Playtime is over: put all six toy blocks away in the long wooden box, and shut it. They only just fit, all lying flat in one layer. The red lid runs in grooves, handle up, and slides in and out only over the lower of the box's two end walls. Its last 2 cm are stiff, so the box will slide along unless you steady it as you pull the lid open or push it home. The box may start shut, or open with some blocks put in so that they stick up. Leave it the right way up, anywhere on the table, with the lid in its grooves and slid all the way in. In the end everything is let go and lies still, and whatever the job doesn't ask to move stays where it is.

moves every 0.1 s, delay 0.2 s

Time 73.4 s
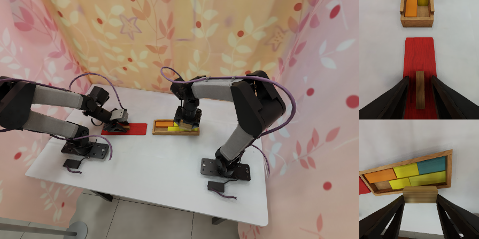C552 R510656360491600501597509479058 L435675367562578497498498400042

R454496512502494504490
R454496512502494504490
R468497510502497504490
R471499508502496504490
R474500507501496503490
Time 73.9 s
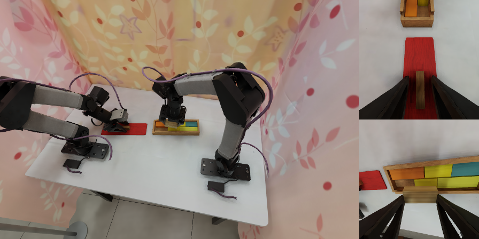C552 R494656363488599501599512489058 L435675367562578497498498400042

R472500508501496503490
R474503508502495503490
R479504507502495504490
R482505507501495503490
R486503507501495503490
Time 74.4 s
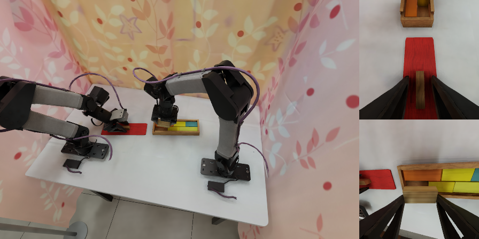C552 R486658364486599501599514494058 L435675367562578497498498400042

R488503506502496503490
R491504505502496503490
R492506504502497502490
R494507503501497502490
R496509499
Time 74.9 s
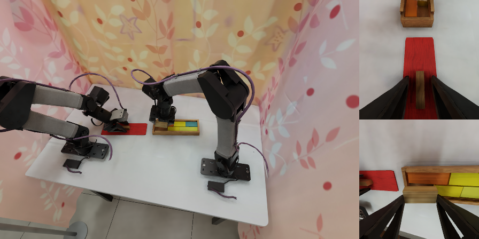C552 R483659365484599502599516496058 L435675367562578497498498400042

R498509497
R498508497
R497505499
R496503501
R497502501
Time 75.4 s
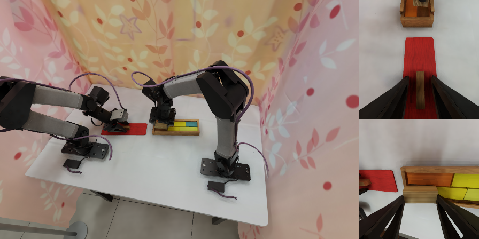C552 R483661364484599502599516497058 L435675367562578497498498400042

R497502501
R497503500
R498503500
R498502500
hold
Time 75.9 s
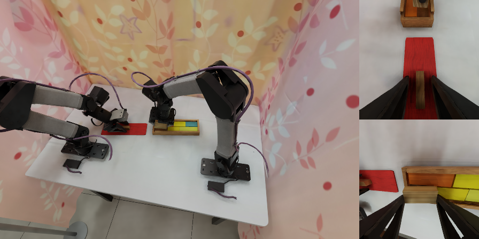C552 R482661364483599502599517497058 L435675367562578497498498400042

hold
hold
hold
R499500495
R497500490
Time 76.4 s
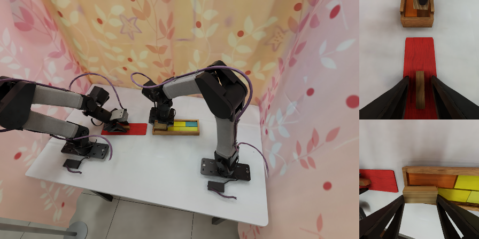C552 R482662364483599502599517499058 L435675367562578497498498400042

R498500490
R500499494
R501497500
R502500500
R502503500
R502504500
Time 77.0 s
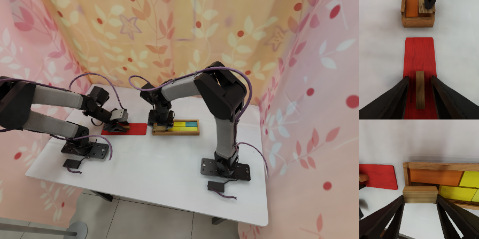C552 R481663362483599501599517501058 L435675367562578497498498400042

R502505500
R503503501
R504502501
R507502501
R510502502
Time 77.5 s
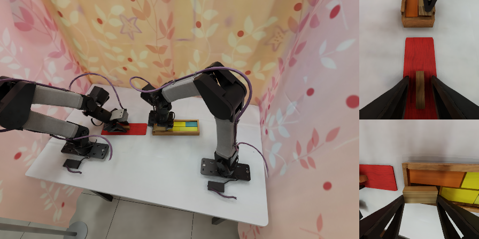C552 R481664362482598502598518501059 L435675367562578497498498400042

R510501501
R510499501
R509497501
R507496501
R506496501
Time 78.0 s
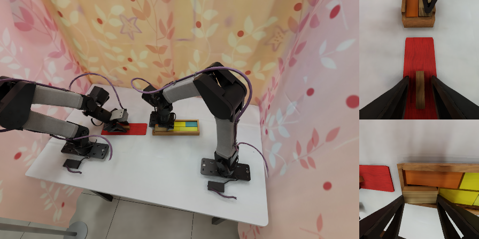C552 R482666362483599501599517500059 L435675367562578497498498400042

R505495501
R505495501
R505495501
R504496501
R503497500
hold
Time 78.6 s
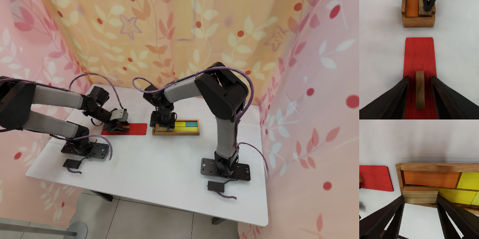C552 R484665362483598501598517499059 L435675367562578497498498400042

hold
hold
hold
hold
R500500501500500500515 L500500500499500500464
R500500501500500500515 L500500500499500500464
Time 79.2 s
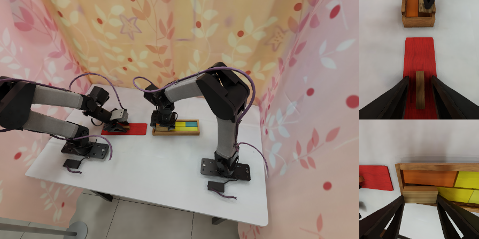C552 R484664362482598501598518499059 L435675367562578497498498400042

R501490501501497500510 L500500500500500500482
R502479502503494500500 L500499500500500500493
R509475503506488500500 L500499500500500500493
R515474506510482500500 L500499500500500500493
R522480508512478500494 L500493500
